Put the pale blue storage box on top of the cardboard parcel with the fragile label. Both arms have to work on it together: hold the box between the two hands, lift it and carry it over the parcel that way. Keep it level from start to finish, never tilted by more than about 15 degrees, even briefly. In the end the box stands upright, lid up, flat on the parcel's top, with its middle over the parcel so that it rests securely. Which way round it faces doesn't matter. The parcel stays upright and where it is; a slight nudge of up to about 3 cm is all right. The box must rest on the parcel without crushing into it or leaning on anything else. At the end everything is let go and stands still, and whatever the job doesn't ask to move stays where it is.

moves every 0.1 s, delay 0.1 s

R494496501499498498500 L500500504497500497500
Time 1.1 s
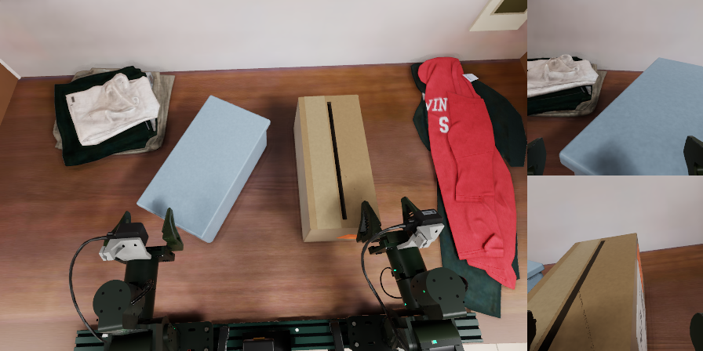C568 R557652299482505598596522516086 L438654295495510599600495506086

R488493503498496497500 L499501508493501493500
R477485506497492493500 L499498515488501487500
R470471508498490491500 L500486521487502483500
R463464510499489489495 L500476528486503479495
R459464512499488488495 L500475533484503475495
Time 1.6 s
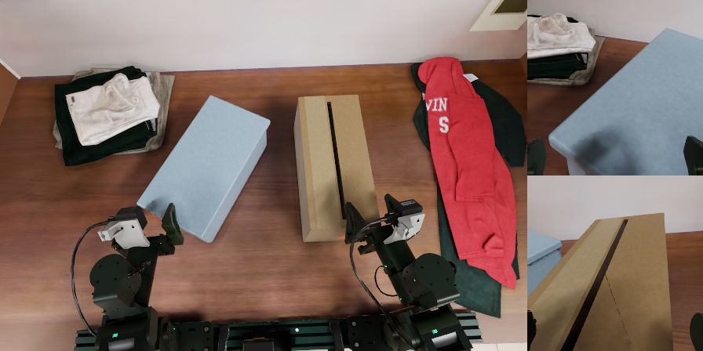C568 R547654300470518594595518527085 L437660299497532595598483509085

R456469514499488487494 L502475536483504473494
R455471516499488488500 L504476538483504472500
R453475517499488488495 L504474539483504472500
R452478517500487489500 L503474539483504472500
R451482516499486489495 L503472540484503473495
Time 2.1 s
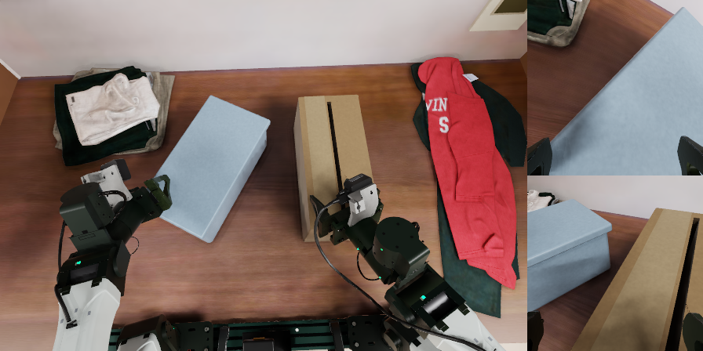C568 R527650304455535582589505546076 L437659312515563577587455520079

R450486516499485489500 L503474540484503473495
R448491515498484489500 L502477539484503473494
R446493514497482489500 L501479538483503472500
R446499513496481489500 L501482536483503472500
R446501512496479490500 L502484536484503473500
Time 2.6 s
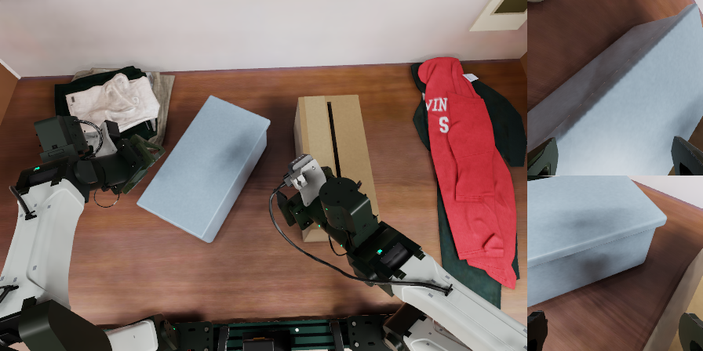C568 R508653310449553568578495562073 L437656325541576550567437540071

R450506510496478490500 L502489533485502473500
R452509509496478490500 L501494531485502473500
R460509507496479491500 L500498526486501475500
R466508506497480493500 L499501524489501478500
R473503504499483496500 L499500519494501482500
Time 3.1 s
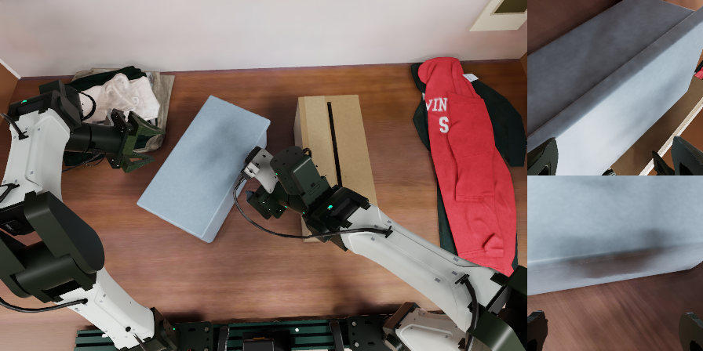C568 R493663313447571546560493580073 L437658334568570523544436563071

R478501504500486497500 L499499516497501485500
R483497504500489499500 L499497512500501489500
R486495504501492500500 L498496511503500492500
R488491504502494502500 L498494509504500495500
R490490505502496502500 L498492508505500496500
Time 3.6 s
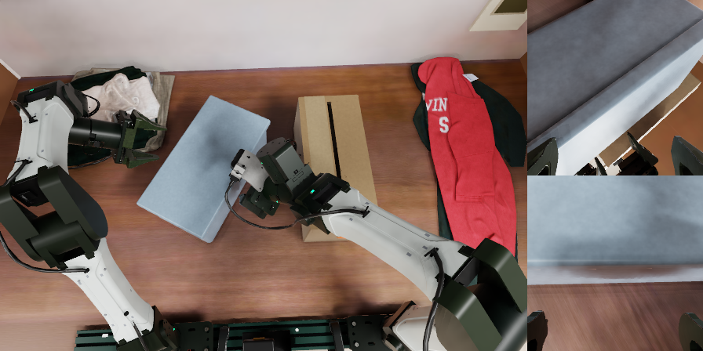C568 R488668313446576536548493587073 L438661337578561515535438570071

R491489505502497503500 L497493507505500497500
R491489505502497503500 L497494506504499498500
R491490505502498503500 L497494506504499498500
R491490505502498503500 L498495505503499498500
R493491504502498502500 L499497504
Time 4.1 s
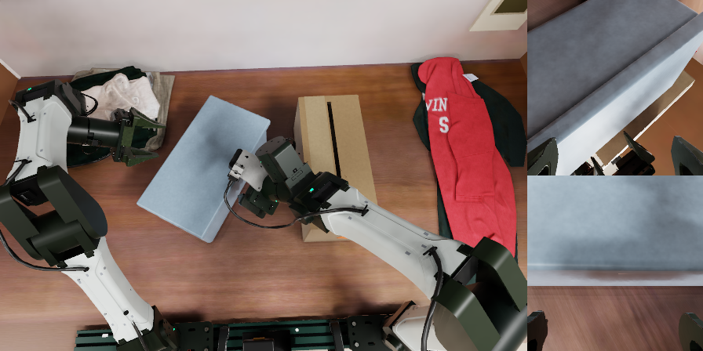C568 R487667314445576536547492588073 L437660338579559517534435568071

R496494503 L500499502
R498497502
hold
hold
hold
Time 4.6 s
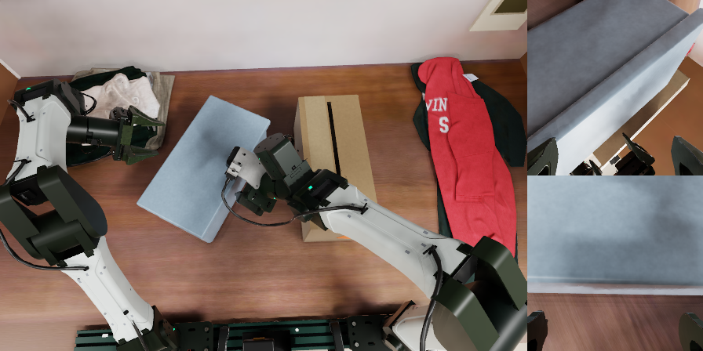C568 R486666314444575535545492589073 L437659339580558518533434567071

hold
R502502495 L499509497
R505505490 L499518494
R506514490 L500533493
R507524489 L502542493
R505526491 L504543493
R504529491498500498500 L505545492497500499500
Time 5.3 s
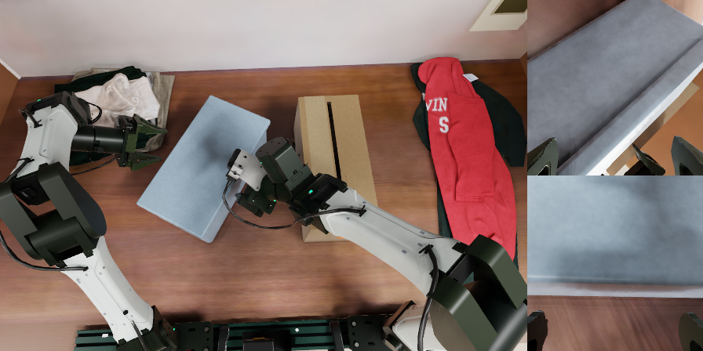C568 R486668314442572537545491589073 L436669338579558520533432566071

R502532492496500497500 L508540490496500499500
R501534492496500496500 L510534489496500499500
R495526497496500497500 L512521489496500499500
R491519501497501497500 L514512489495500499500
R493512502498501498500 L512506491496500499500
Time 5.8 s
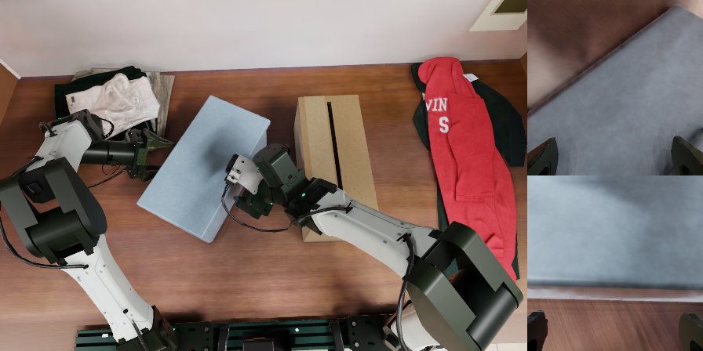C568 R484677315443574535544492589073 L437682336579558520533433566071

R494501502 L510502494
R498498501 L509500495
L508499496
L508499496
L508499496
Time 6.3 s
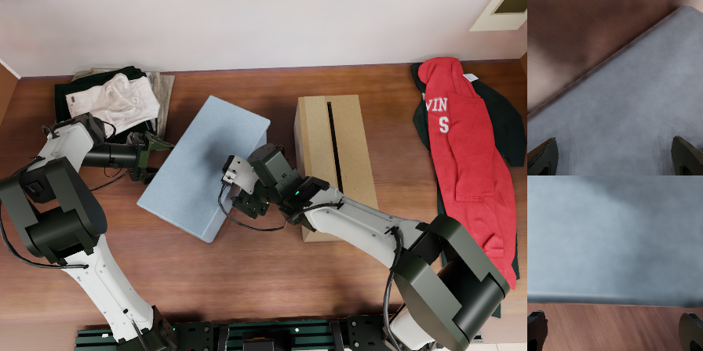C568 R482677315443574535544492590073 L438682336579558519532434568071

L507498497
L504496499
L501494500
L500494500
L499496500
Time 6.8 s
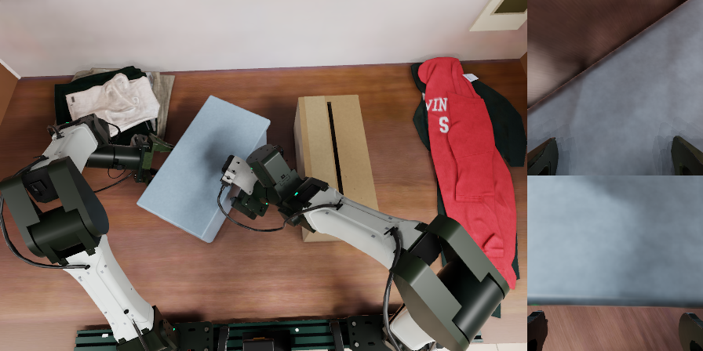C568 R482677315443574535545492589073 L440682335579558518532435568071

hold
hold
hold
R495498501 L505501497
R490495503500499501500 L511501495499501499500
R486488505502498504500 L517498493498502497500
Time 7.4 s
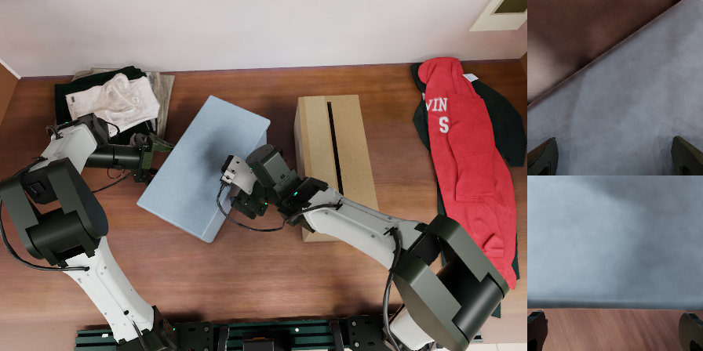C568 R481676316443574536545492589073 L440682334579558518533434568071

R485484504503497505500 L520495494497503495500
R477469506507495510500 L528488494498504492500
R469454508510493514500 L536481494498505488500
R464439510513492517500 L541472496500505485500
R458423511517490521500 L547464497501505481500
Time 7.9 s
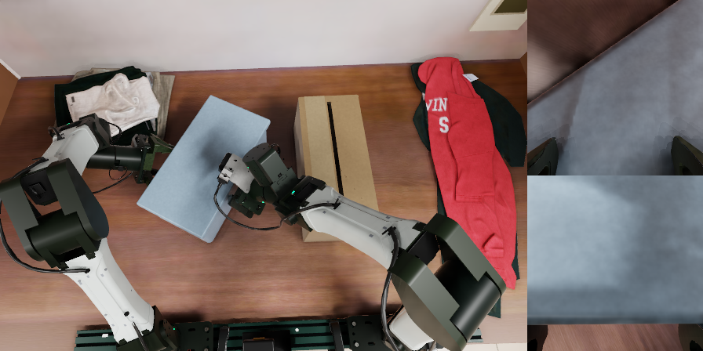C568 R480676316443574536546493588072 L441682334579559518534434567071

R457416512519490522500 L548457499503504479500
R455407513521489524500 L549451501505504478500
R455403512521489524500 L549447501505504477500
R455399512521489524500 L550442501505504477500
R455393511521489525500 L551437501506504477500
R455386511521488525500 L552431501506505477500
R456381510522488525500 L552426502507505476500
R456377510523488526500 L553422503509505475500
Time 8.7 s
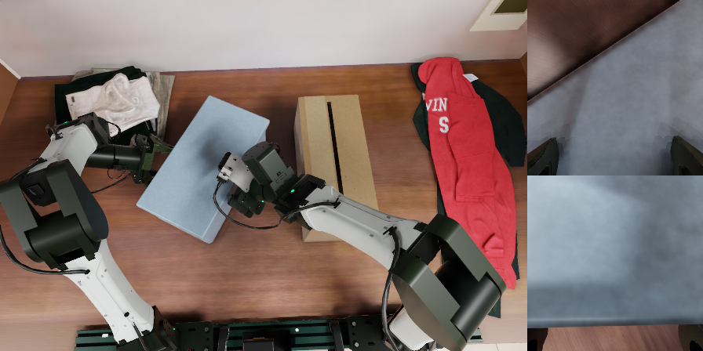C568 R480675316444575535546494588072 L440681333578561517535437569070

R456376509523488527500 L554423504510504474500
R457377508523488527500 L555424503510504474500
R457381508523488527500 L555428503510504474500
R457385508523488527500 L555432503510505474500
R457388508523488526500 L555435503510505473500
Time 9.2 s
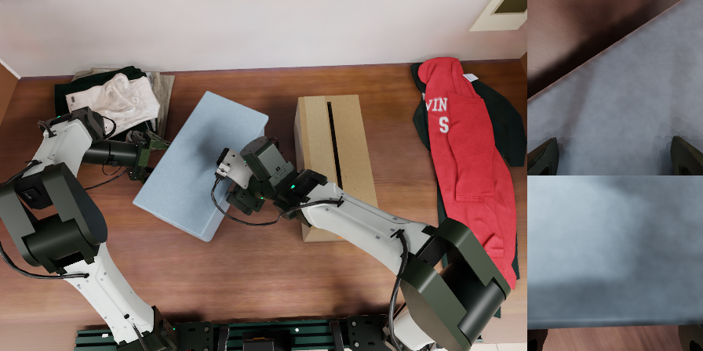C568 R480671316444575535546494589072 L440676333576562517535437570070

R457388508522488526500 L556436503510505473500
R458389508522488526500 L556436503509505473500
R457389508523489527500 L556436503510505473500
R457389508523489527500 L556436503510505473500
R458390508523488527500 L556436503510505473500
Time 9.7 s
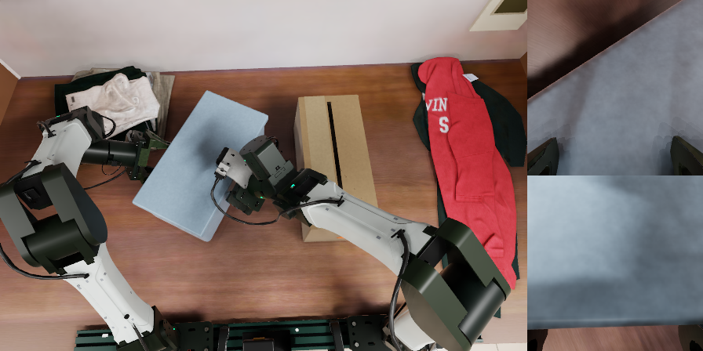C568 R480671316444575534546494589072 L440676333577562517535438570070

R460388507522489526500 L553431503510504474500
R462386506521489525500 L550426503511504474500
R462377504521487525500 L549416500512503474500
R462370502522486525500 L549407499513502474500
R464362498522483525500 L548395495515499474500
R465358494522481525500 L548387491516498474500
R469354489521478526500 L552379485516497473500
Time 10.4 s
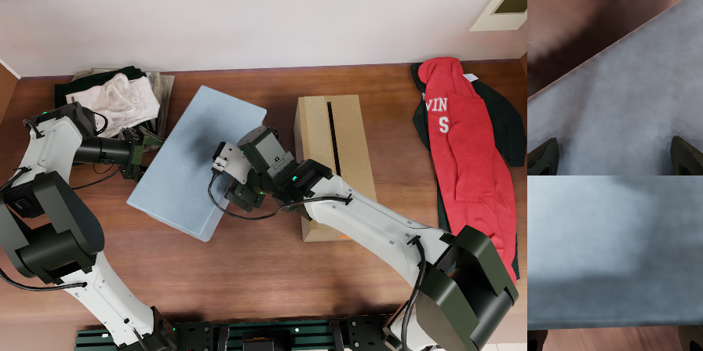C568 R480662315445577532543493590072 L439667331575563520533438571070

R473353484519475526500 L556376479515498471500
R482356482516476526500 L566376479514501469500
R487360482515477527500 L574375481514504468500
R498369484515480527500 L587378485516509468500
R506377486515482527500 L598377487517514468500
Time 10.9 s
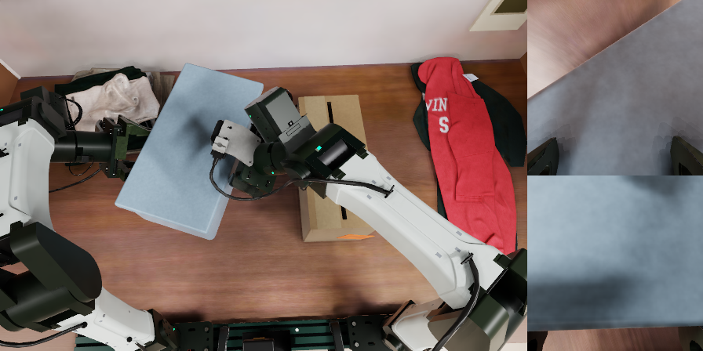C568 R485639314443578525532493595072 L442643325572563529525437574070

R515390485515483527500 L609386483517518468500
R520402484515482527500 L615395478517521467500
R522416483514481527500 L619407471515523468500
R522426481514479526500 L620417463512525469500
R520434480514478526500 L618426455507527470500
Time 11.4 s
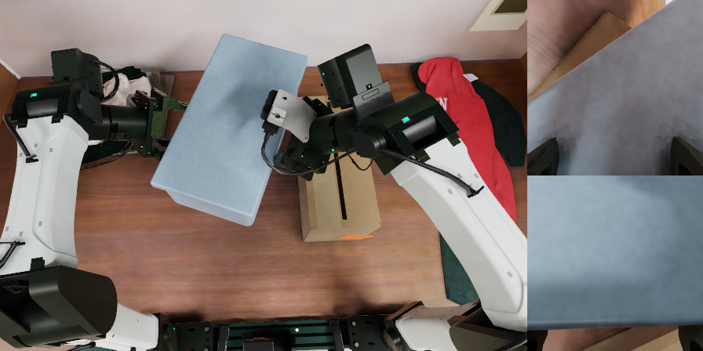C568 R510625318442576528534491594072 L468629330574559533525431568070

R518440479513477526500 L617431450505529472500
R515442480513477527500 L616433447505530473500
R514443481514478527500 L614432445506531474500
R511441484516478529500 L613430443507531475500
R509440488518479530500 L612429444508532475500
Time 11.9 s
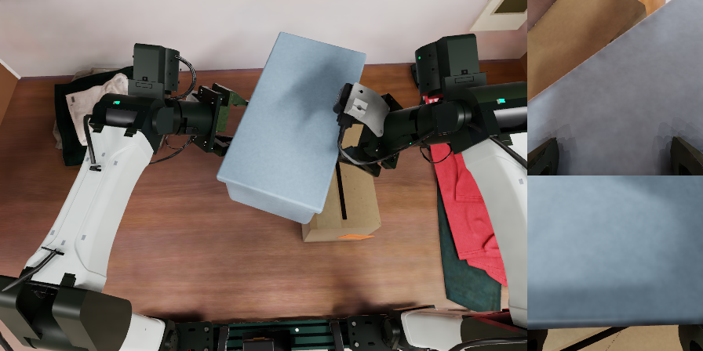C568 R535624318442577527536494593072 L493629331575559530525433570070

R502446493519480530500 L606434445508531475500
R495452498519481531500 L600440447507531476500
R484461500519482530500 L590450448505532477500
R475466499517483530500 L582458446504532477500
R464469497517483530500 L571460445504532477500
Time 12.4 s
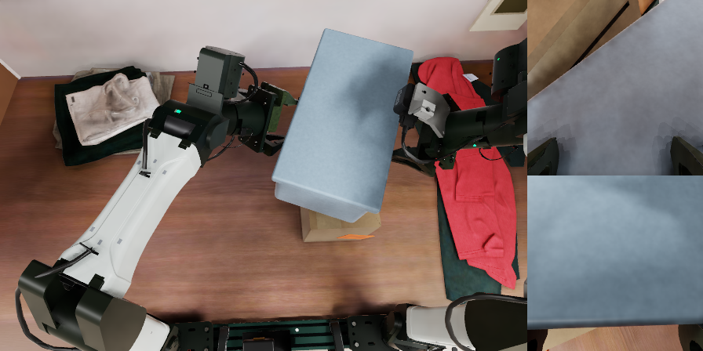C568 R555625319441575530535491593072 L513629331575557533524430567070

R457472496515483530500 L564463444503532478500
R452472495514483531500 L559462444503533479500
R452468494515484530500 L560459444503533478500
R451466494516484530500 L560457445504533478500
R452463493516484530500 L560455444504534477500
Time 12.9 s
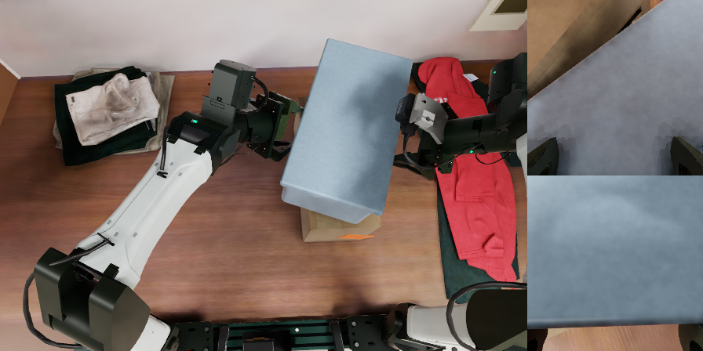C568 R557633320440575529534491594072 L515637332575557534523430567070

R455465492513486527500 L558461447501532479500
R458468493511487525500 L555467450499530481500
R464474494509489521500 L548476458498525484500
R469479495508491518500 L542484466497521487500
R476485496506493515500 L532492476498516491500
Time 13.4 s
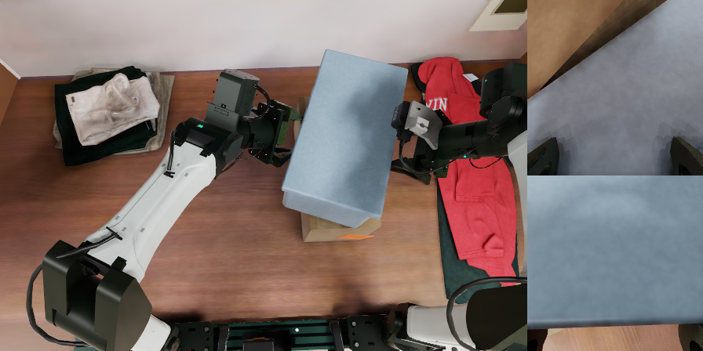C568 R558637319441576527533493594072 L516642331575559531523434571070

R483493496502496511500 L523501485498512495500
R482492496502496512500 L524500485498512495500
R482492496502496512500 L524499484498512495500
R482492496502496512500 L524499484498512495500
R482492496502496512500 L524499484499512495500
R482492496502496512500 L525499484499512495500
R482492496502496512500 L524500484498512495500
R482492496502496511500 L525499484498512495500
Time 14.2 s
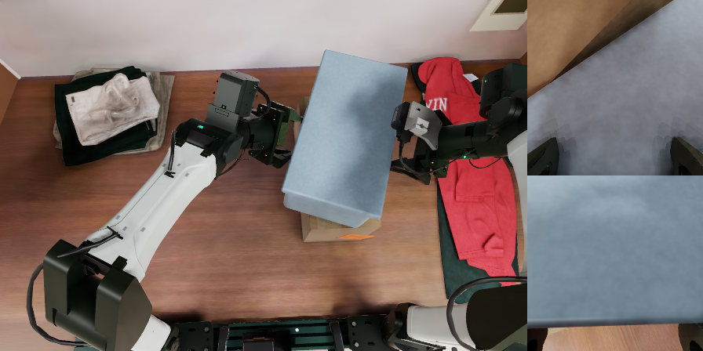C568 R558637319440575527533492594072 L516642331574559531522435572070

R483492496502496511500 L525499484499512495500
R483492496502496511500 L525499484499512495500
R489497499501498505500 L515501491499506497500
R495502502500500500500 L505502499500500500500
R508502497 L492502503
R521502492 L479502507
R530497485503499500500 L468498507
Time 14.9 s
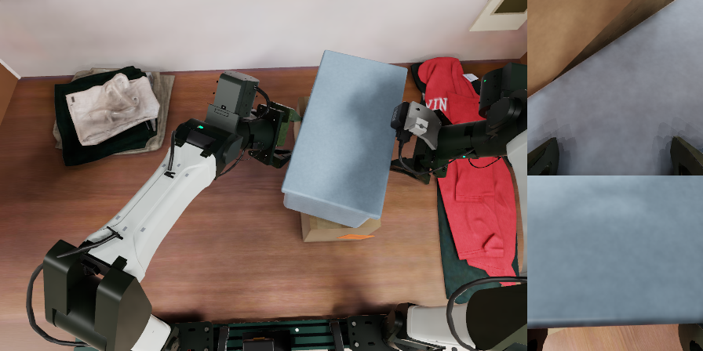C568 R558638319440576527533492594072 L515642331575559530522435572070

R536492482506499499500 L459493507
R528484480512498498500 L464485501
R520478479517497496500 L471478496504502500500
R509475478518497496500 L481476494505503499500
R501479478515497497500 L486476494505502499500
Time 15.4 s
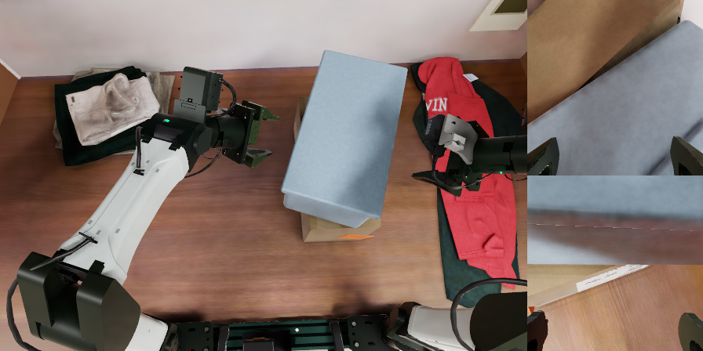C568 R571633312444575537533479592072 L501639329575560529522437574070

R498488483509498499500 L491483497504502500500
R498494488505499500500 L494487500
R499498491 L495491503
R500500493 L495491505
R500500493 L495491506
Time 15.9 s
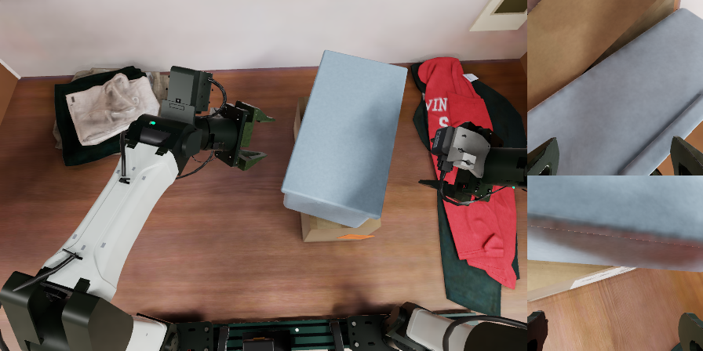C568 R570630309445573541530471591072 L500637327575560528523436573070

R500500493 L495491506
R500500493 L495491506
R499499495 L496491506
R499499497 L497493505
L499496503
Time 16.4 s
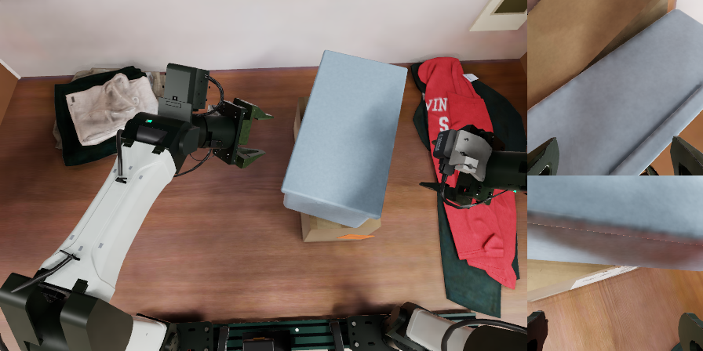C568 R570629308445572542531470590072 L499635328575559529523435572070

L499499502
hold
hold
L500502500
L500502500
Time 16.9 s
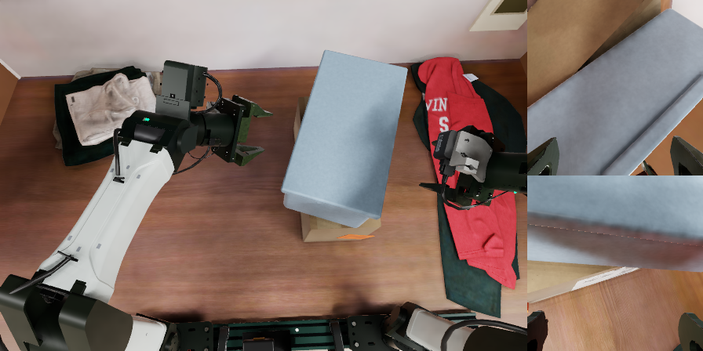C568 R570629308444572542531471591072 L499634328575559530523434571070

L500502500
L500502500
L500502500
L500502500
L500502500
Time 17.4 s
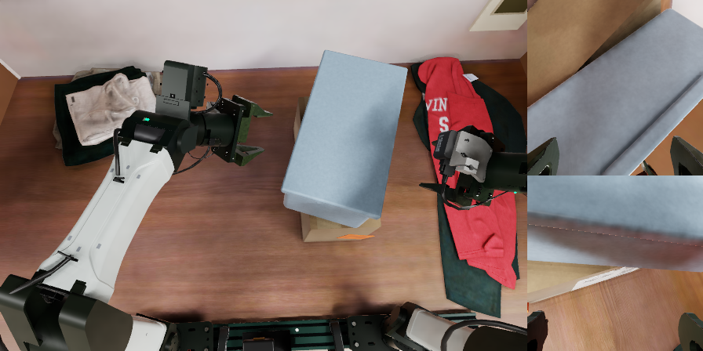C568 R570629308444572542531471591072 L499634328575559530523434571070

L500502500
hold
L500502500
hold
hold
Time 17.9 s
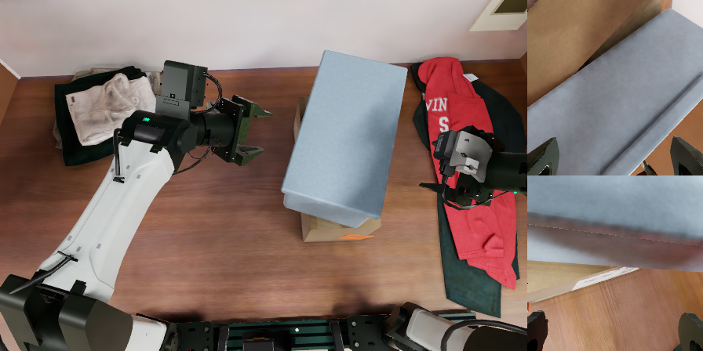C568 R570629308444572542531471591072 L499634328575559530523434571070

hold
L500502500
hold
L500502500
done
